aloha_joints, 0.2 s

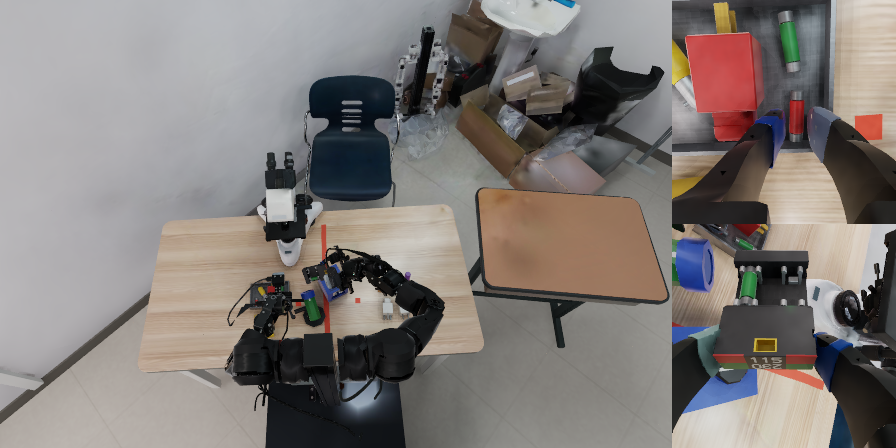R joints 50 34 -68 79 -14 33 24, 342 3 174, 24 75 -61, 72 28 63, 54. L joints -12 -22 30 76 -31 22 46, 305 164 21, 41 1 -91, 1 -100 0, 15. Camera -182 -38 1380, 51 0 -86, -4 -100 -2
[-0.212, -0.379, 0.521, 1.319, -0.542, 0.388, 0.807, 0.15, 0.866, 0.602, -1.195, 1.382, -0.249, 0.573, 0.412, 0.54]

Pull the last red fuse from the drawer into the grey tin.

[-0.260, -0.373, 0.555, 1.412, -0.449, 0.531, 0.946, 0.14, 0.866, 0.602, -1.195, 1.382, -0.249, 0.573, 0.412, 0.13]
